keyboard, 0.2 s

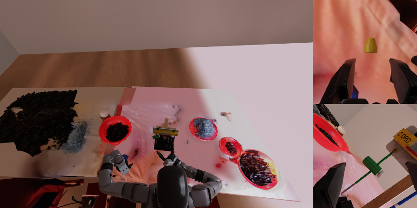R 39 895 387, -72 -18 67, 52 -77 36, 75. L -210 1030 302, 13 98 -17, -81 0 -59, 41. Camera 1077, 1 76 65, 100 -1 0

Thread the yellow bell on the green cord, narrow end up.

R> d1 f4 w1 i8 q3 l8 L> d1
